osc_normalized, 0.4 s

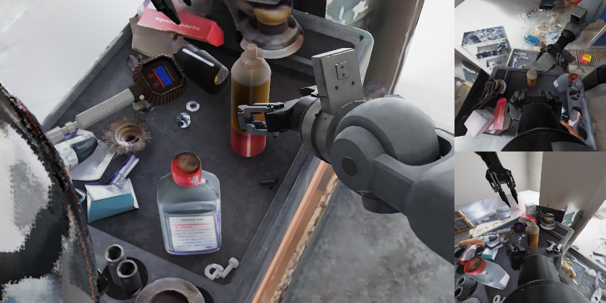R 523 200 168, 41 71 -57, 87 -50 0, 91. L 518 356 250, 18 -47 -87, -94 -35 -1, 41. Camera 31 -119 790, 48 39 -79, 63 -78 0

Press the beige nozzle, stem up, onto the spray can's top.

[0.000, 0.000, 0.000, 0.000, 0.000, 0.000, -0.79, -0.018, 0.048, -0.005, 0.000, 0.000, 0.000, 0.20]
